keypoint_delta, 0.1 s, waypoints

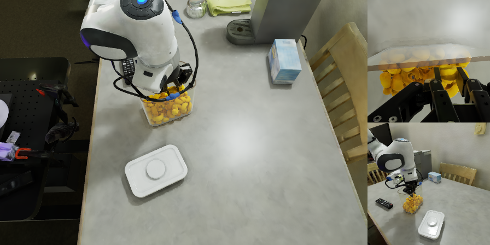R -33 605 416, 11 98 17, 93 -17 34, 26. Camera 691, 0 89 45, 100 0 0

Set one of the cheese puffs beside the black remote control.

R495496497492501495500502498
